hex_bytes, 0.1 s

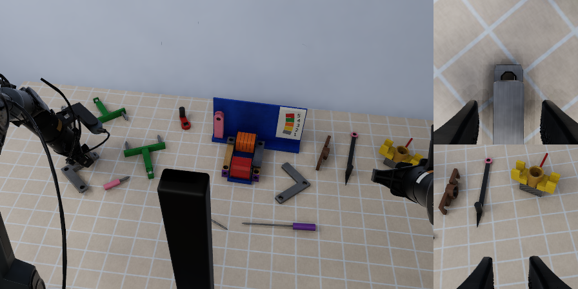R 330 559 433, 17 69 70, 97 0 -23, 26. L -319 741 635, 25 94 23, 68 0 -73, 40. Camera 766, 0 74 67, 100 0 0

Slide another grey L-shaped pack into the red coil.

800800800800800800C0180180480180080080099F
